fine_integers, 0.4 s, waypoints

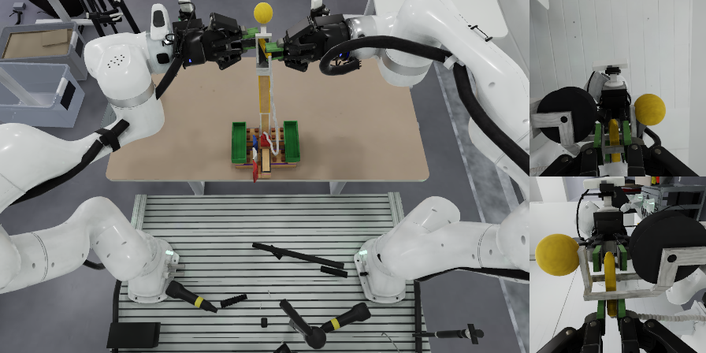R 328 -11 543, -17 98 0, 0 0 -100, 12. L 368 28 542, 21 -98 -1, 1 -1 100, 20. Camera -192 -1 1043, 41 1 -91, 0 -100 -1
32846,-1134,54301,-15664,-1388,1363,1180,36832,2791,54216,15742,1689,1593,1998

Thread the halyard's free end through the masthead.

32791,-1142,54330,-15606,-1411,1489,34,37035,2074,54281,15694,1589,1566,1784
